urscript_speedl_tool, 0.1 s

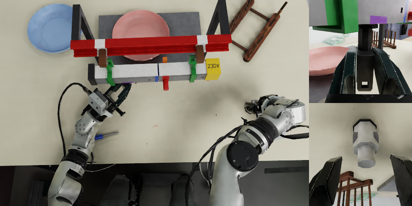R 305 770 225, -8 92 38, -98 0 -21, 59. L -81 719 268, 68 -24 69, 71 1 -70, 18. Camera 830, 0 96 28, 100 0 0

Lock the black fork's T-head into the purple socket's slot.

speedl(in_tool([0.001, -0.003, -0.001, 0.00, 0.00, 0.00]), a=5) # right
rq_move(87) # right
speedl(in_tool([0.000, 0.000, 0.000, 0.00, 0.00, 0.00]), a=5) # left
rq_move(255) # left
